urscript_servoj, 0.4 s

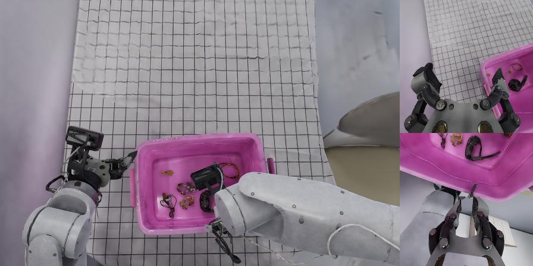R joints 24 -64 -26 -110 39 45 60, 288 -60 235, -17 4 -99, 46 -88 -11, 25. L joints 89 -85 -92 -126 78 -8 -65, 455 234 244, 79 -14 -60, -17 -99 0, 121. Camera 317 36 996, 24 -3 -97, 5 -100 4
servoj([0.4247, -1.1217, -0.4501, -1.9125, 0.6855, 0.7896, 1.0524]) # right
rq_move(202) # right
servoj([1.5484, -1.4859, -1.6118, -2.2031, 1.3690, -0.1335, -1.1317]) # left
rq_move(0) # left

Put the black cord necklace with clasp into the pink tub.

servoj([0.4853, -1.0887, -0.5052, -1.9623, 0.7393, 0.7587, 1.0206]) # right
